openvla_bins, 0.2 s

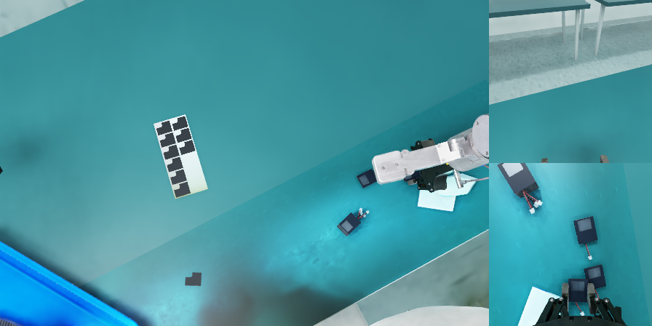R 299 16 987, -23 23 95, -22 -96 17, 23. L -425 6 852, -13 -62 77, 98 -17 3, 69. Camera 976, 0 -28 -96

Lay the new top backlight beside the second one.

128 125 118 110 137 126 49 128 128 128 128 128 128 255
